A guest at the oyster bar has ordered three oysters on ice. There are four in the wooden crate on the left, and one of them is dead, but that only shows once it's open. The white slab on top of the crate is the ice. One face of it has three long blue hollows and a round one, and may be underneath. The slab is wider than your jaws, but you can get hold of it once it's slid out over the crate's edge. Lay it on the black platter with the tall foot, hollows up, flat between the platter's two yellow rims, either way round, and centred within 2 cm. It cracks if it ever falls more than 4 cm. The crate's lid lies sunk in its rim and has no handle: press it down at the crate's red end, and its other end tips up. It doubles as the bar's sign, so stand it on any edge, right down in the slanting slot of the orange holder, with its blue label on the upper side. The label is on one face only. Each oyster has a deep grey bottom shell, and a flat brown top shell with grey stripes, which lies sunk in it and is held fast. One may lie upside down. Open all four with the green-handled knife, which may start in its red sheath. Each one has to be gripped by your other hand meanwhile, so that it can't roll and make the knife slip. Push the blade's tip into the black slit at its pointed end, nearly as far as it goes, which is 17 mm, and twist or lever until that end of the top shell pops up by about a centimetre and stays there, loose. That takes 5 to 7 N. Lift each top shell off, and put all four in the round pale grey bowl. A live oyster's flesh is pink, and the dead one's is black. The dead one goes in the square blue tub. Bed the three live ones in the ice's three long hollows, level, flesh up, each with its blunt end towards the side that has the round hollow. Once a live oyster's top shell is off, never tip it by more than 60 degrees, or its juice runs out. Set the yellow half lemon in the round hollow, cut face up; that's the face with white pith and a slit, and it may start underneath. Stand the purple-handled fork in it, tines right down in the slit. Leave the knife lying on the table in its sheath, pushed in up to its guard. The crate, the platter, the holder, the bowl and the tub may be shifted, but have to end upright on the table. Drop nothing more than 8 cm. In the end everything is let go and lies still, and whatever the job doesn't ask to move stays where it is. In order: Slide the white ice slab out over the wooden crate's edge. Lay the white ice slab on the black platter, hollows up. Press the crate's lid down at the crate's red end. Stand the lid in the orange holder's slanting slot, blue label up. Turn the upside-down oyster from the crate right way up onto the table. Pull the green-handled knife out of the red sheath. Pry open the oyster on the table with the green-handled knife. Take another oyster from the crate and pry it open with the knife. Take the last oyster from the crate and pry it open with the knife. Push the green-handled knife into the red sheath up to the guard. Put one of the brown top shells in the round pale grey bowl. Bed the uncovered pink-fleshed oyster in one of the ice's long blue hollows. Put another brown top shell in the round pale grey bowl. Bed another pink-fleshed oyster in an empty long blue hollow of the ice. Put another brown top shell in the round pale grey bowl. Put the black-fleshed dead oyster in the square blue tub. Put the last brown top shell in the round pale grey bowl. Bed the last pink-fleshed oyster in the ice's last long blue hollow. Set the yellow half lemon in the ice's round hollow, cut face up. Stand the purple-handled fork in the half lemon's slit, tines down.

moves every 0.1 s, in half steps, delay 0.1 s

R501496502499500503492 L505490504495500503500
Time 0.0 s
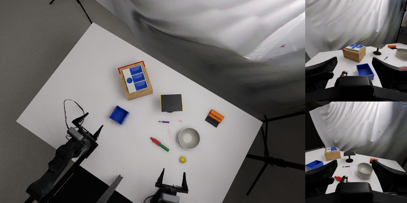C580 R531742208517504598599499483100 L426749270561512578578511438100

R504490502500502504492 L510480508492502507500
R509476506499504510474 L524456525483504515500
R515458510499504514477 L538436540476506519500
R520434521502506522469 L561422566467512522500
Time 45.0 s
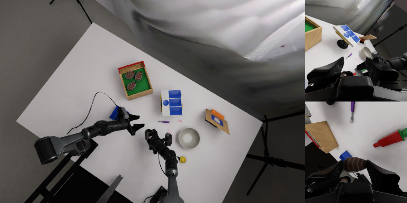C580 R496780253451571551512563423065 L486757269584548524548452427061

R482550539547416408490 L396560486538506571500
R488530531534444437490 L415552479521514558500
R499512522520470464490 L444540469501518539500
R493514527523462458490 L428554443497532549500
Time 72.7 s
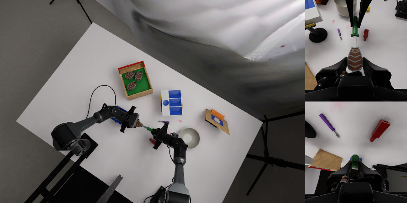C580 R505778259445576536457512410016 L479780268554581477458502409042

hold
hold
hold
R499504498496500498490
R497504499
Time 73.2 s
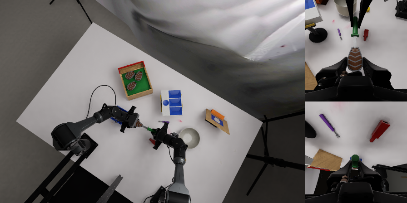C580 R505778259446576536458512410016 L479780268554581477458502409042

R494504501
R489504502
R484504505
R485506507500500504490
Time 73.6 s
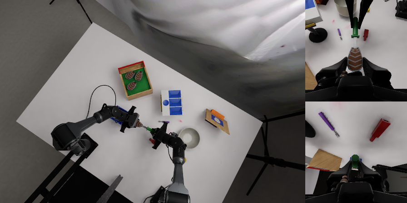C580 R504778259446577535458512410016 L479780268554581477458502409042

R487508506502500508490
R493514504506500517490
R497518502512500528490
R493522497514500534490
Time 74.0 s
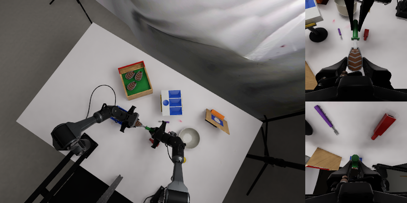C580 R502779260442572537458513410016 L478780268554581477458502409042

R493520497513500537490
R493516497511500530490
R492516498510500529490
R491516496510500529490
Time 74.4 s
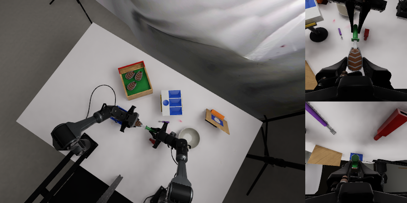C580 R502782261431559542456512411016 L478780268554581477458502409042

R491514496509500527490
R492510495506500522490
R494508494505500516490
R496506493502500511490
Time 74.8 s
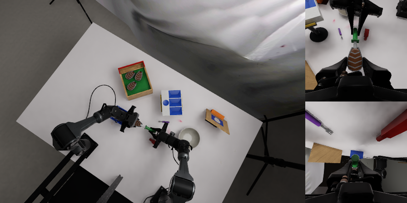C580 R501784261425549544455512411016 L478780268554581477458502409042

R496504493500500507490
R496504493499500505490
R498502492
R498502492
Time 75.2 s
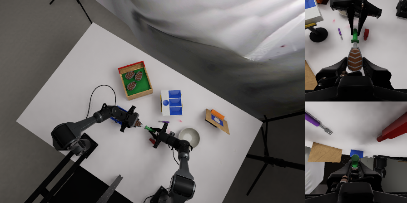C580 R501784261424547545455512411016 L478780268554581477458502409042

R497502495
R498502497
hold
hold
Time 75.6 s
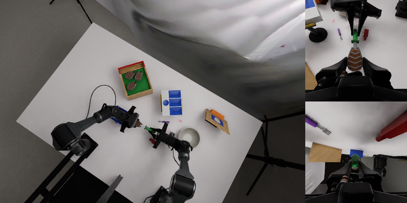C580 R501784261424546545455511412016 L478780268554581477458502409042

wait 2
R504498495497500495490 L499500503
R510496494494500490490 L497500502
R522492489489500478490 L493500504
R531486486485502467490 L491500505
R535484488484502463490 L492518502501492506490
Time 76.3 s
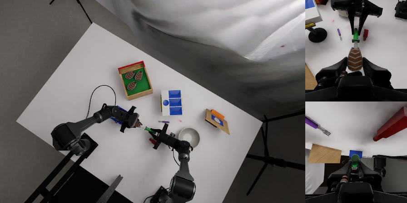C580 R502784259426551543455509411016 L478780267554581476458501409042

R538482493487502463490 L496536498505484511490
R528484500493502474490 L501562495508474516490
R519484507498502485490 L507580489508470521490
R511482514502502492490 L505582490506474522490
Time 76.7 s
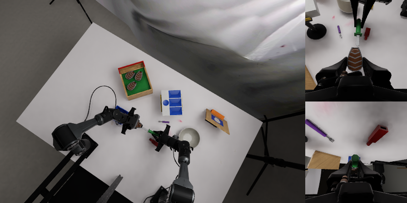C580 R507784255435567536457507410016 L479785265551584483466501406042

R508480516506502494490 L503574493504478519490
R508480516507502496490 L497556499503486512490
R508480516507502496490 L494546501503494510490
R506484513505502497490 L490542503503496505490
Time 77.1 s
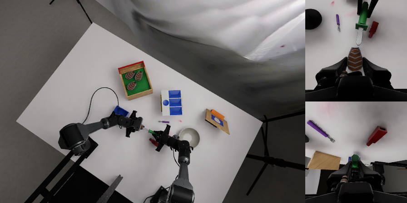C580 R507783256436567537457509410016 L481793264547587488476500403042

R503490510 L490540503
R502496503 L490534503
L490528503503502505490
L490522503503502505490
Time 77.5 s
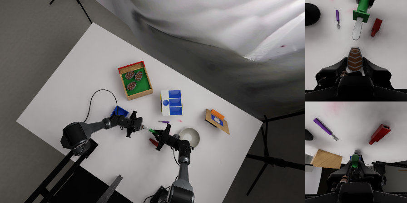C580 R508781257437568538457510410016 L481796264548587490477501403042

L488520503501502506490
L489518502501502506490
L489516502503502505490
L490516503503502505490
L490516503503502505490
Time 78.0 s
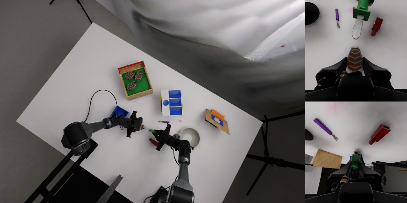C580 R508781257437568538457510410016 L481797264547588489477501403042

L489514502
L491510501
L494506501
hold
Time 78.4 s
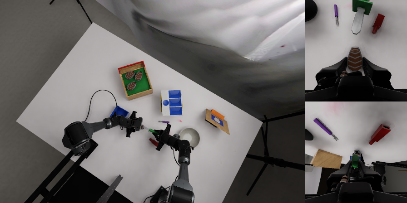C580 R508781257437568538457510410016 L480799264546588490477501403042

hold
hold
L500500500500500500517
L500500500500500500517
L500500500500500500515
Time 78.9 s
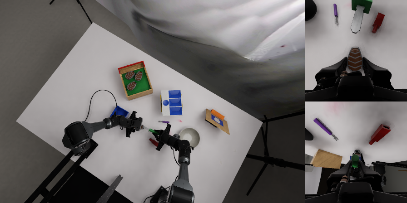C580 R508781257437568538457510410016 L480799264545589490476501403055

hold
hold
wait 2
L498492501
L497484502
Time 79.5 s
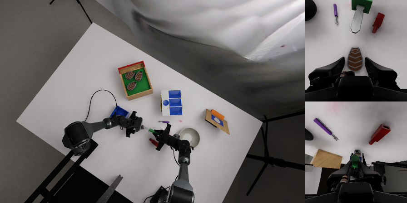C580 R508781257437568538457510410016 L480799264545589490476501403057

L494472501
L496458500
L495448510499494498500
L494442520499488498500
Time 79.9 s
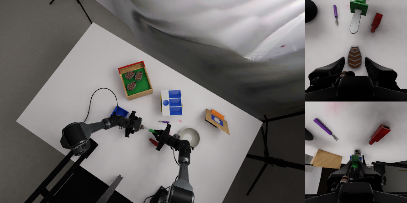C580 R508781257437568538457510410016 L478796264544589490475502403057

L493428551499476498500
L493418574498464497500
L489402602498450497500
L483390618501442497500
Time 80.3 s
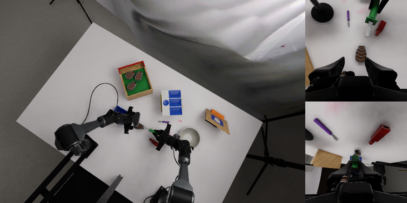C580 R508781257437568538457510410016 L476785274545589497492501400057

L480396629501436497500
L476406634499432498500
L474436639499428498500
L473460645499426498500
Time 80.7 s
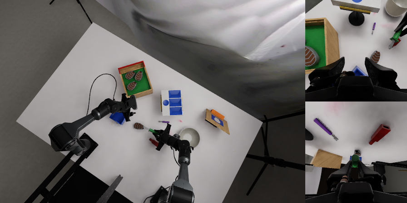C580 R508781257437568538457510410016 L474773293544589511523501403057

L472490643497428499500
L473506640497428499500
L479508616499442498500
L483504592499452498500
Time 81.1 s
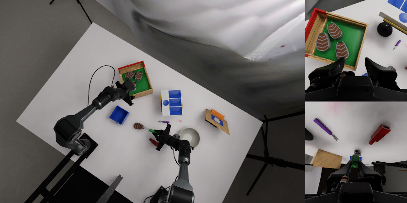C580 R508781257437568538457510410016 L470772315535590526559501419057

L493496558501472497500
L498492532501484497500
L499490514501492497500
L501490509
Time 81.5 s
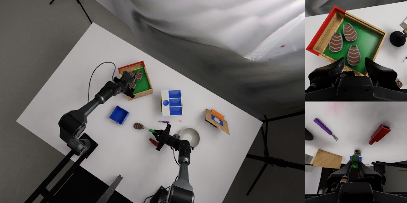C580 R508781257437568538457510410016 L468773324530590531570501429057

L501490509
L501490509
L502488508
L501490506
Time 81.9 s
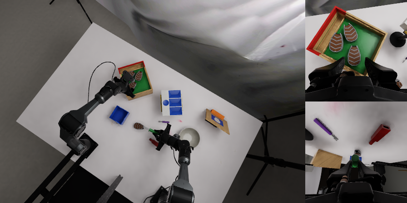C580 R508781257437568538457510410016 L468773324530590531571501430057

L501494502
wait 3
L501500502
L501504502
L502508503
L503514505
L503524505
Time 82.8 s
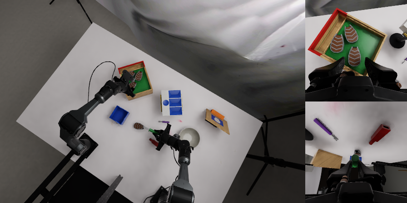C580 R508781257437568538457510410016 L469773325530590532572500430057

L505530509
L504532507
L503534505
L501528502
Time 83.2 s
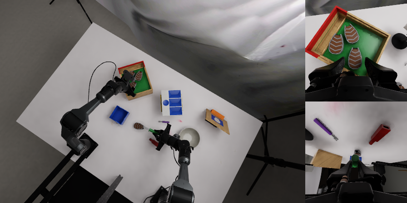C580 R508781257437568538457510410016 L469776326530590532572500431057

L500520500
L501514497
L501512497
L501512497
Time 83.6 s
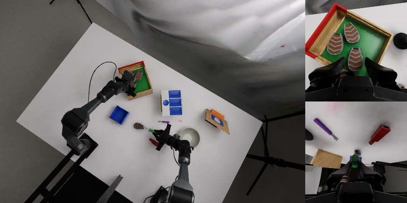C580 R508781257437568538457510410016 L469778326530590532572501431057

L501510497
L501506497
hold
L502500499500498500460
